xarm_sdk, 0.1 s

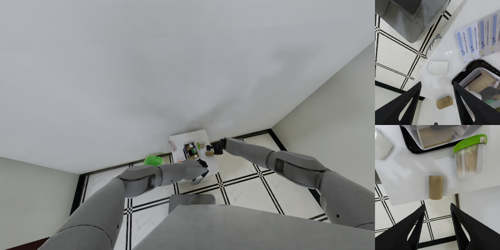R 511 -188 94, 7 20 -98, 100 5 8, 52. L 349 -55 74, 7 -6 -100, 70 72 0, 67. Base. Camera 160 58 1074, 54 -1 -84, 0 -100 0
right.set_servo_cartesian([510.6, -187.8, 93.6, 175.4, -11.0, 93.9])
right.set_gripper_position(495)
left.set_servo_cartesian([348.7, -54.6, 73.7, 179.9, 5.4, 135.9])
left.set_gripper_position(637)
base.move(0.0, 0.0, 0.0)

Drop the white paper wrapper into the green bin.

right.set_servo_cartesian([508.6, -187.3, 91.1, 175.6, -11.1, 94.0])
right.set_gripper_position(509)
left.set_servo_cartesian([348.9, -54.6, 73.8, 179.9, 5.4, 135.8])
left.set_gripper_position(632)
